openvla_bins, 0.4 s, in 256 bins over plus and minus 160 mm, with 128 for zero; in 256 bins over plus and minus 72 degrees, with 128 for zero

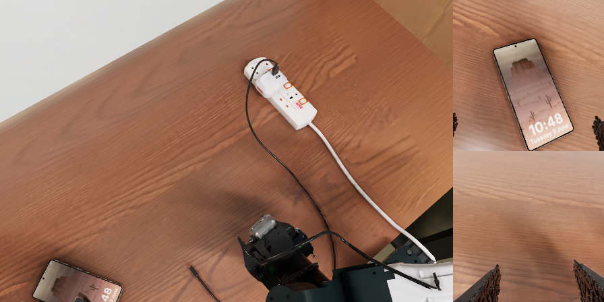R 50 144 658, -54 -46 70, 73 -68 11, 55. L -269 281 596, -40 -19 90, 67 -73 14, 103. Camera 781, 0 -39 -92

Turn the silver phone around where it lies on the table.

102 160 136 116 136 127 92 117 119 147 109 143 111 255
